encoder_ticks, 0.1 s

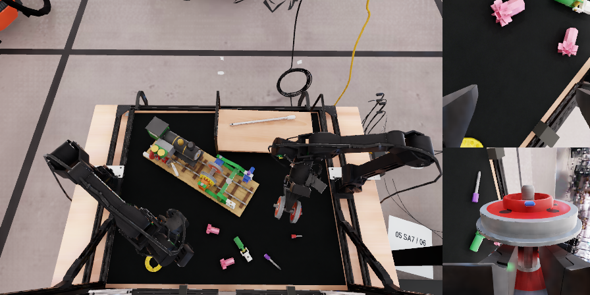R joints -7 75 50 -48 -61 -162, -120 -198 204, -85 25 -46, -45 10 89, 16. L joints -41 97 68 -37 -14 -85, -224 136 123, -7 -46 -88, -66 -64 39, 79. Camera -297 6 1043, 41 1 -91, 1 -100 -1
1966,2902,2619,1498,1351,204,16,1584,3154,2823,1624,1885,1076,79

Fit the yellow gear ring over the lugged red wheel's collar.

1966,2902,2619,1498,1351,204,0,1567,3167,2844,1581,1893,1047,80
